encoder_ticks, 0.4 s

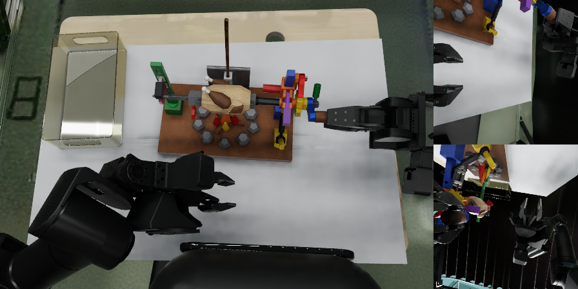R joints -89 -66 123 -95 52 -36 -58, 375 -156 180, 5 100 4, -19 -3 98, 19. L joints -3 41 -30 -155 -4 70 -67, 250 34 119, 0 -72 -69, -100 0 0, 33. Camera 137 8 821, 29 6 -96, 1 -100 -6
1041,1297,3444,962,2639,1639,1384,19,2011,2516,1710,282,2001,2842,1284,33

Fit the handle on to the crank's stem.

1091,1325,3458,983,2662,1692,1356,0,2011,2516,1710,282,2001,2842,1284,34
